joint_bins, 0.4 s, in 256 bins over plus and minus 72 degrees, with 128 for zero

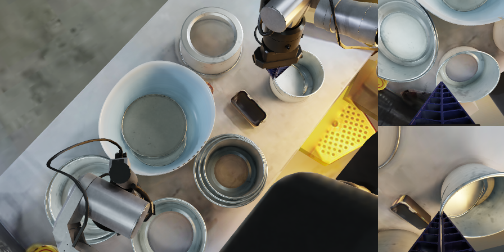R joints -28 -67 40 -70 -83 73 -49, 256 -444 77, -14 8 -99, -65 -76 3, 4. L joints -58 37 -59 -107 59 96 58, 297 84 169, 0 0 -100, -70 -72 0, 0. Camera 190 3 1087, 15 -18 -97, -76 -65 0

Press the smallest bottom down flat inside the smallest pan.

128 128 128 128 128 128 128 47 128 128 128 128 128 128 128 0
